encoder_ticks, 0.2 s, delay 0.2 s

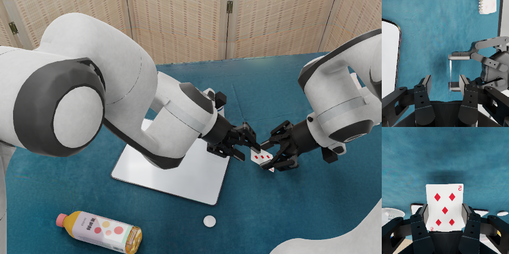R joints -43 21 25 -138 51 136 -10, 455 -272 56, 10 67 -74, -99 14 -1, 51. L joints -18 35 -21 -113 -71 147 -7, 460 -222 72, -13 -73 -68, -11 -67 74, 45. Camera -102 -31 875, 63 -5 -77, -8 -100 0
1557,2285,2331,478,2625,3591,1936,51,1841,2447,1808,759,1239,3722,1969,45

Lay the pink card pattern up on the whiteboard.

1559,2296,2330,486,2623,3594,1937,11,1843,2457,1799,765,1222,3741,1975,45
